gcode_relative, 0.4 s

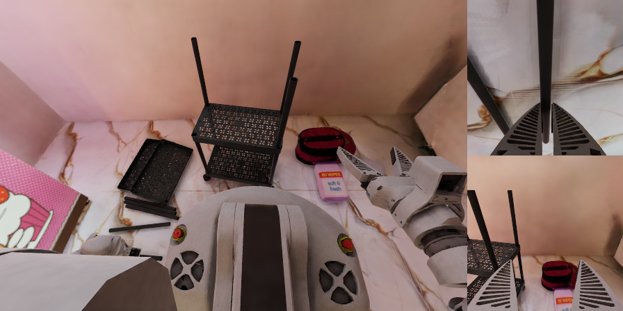R 339 -263 539, 94 -1 -35, 0 -100 2, 119. L 104 595 41, 0 39 -92, -100 1 0, 17. Base. Head 5 56. Camera 39 32 950, 56 9 -82, 7 -100 -6

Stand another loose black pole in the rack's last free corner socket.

T2 G91 G1 X49.6 Y-19.7 Z99.2 A-5.1 B-4.0 C5.8 S0.0
